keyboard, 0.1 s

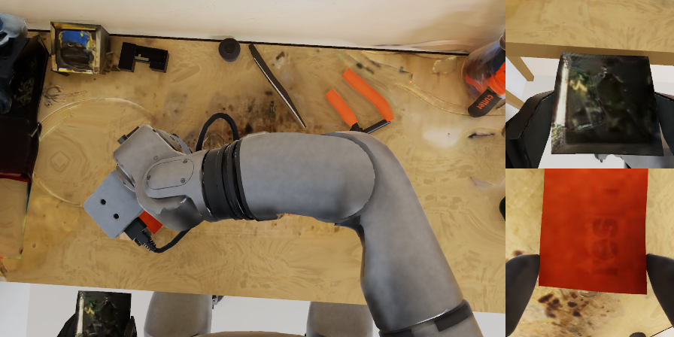R -106 651 39, -6 100 -5, -68 -1 74, 76. L -201 700 -150, 6 60 80, 100 -5 -4, 70. Camera 699, -1 100 7, 100 1 0

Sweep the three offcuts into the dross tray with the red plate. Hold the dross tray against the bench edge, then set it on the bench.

R> a5 s1 q3 x42 L> x41
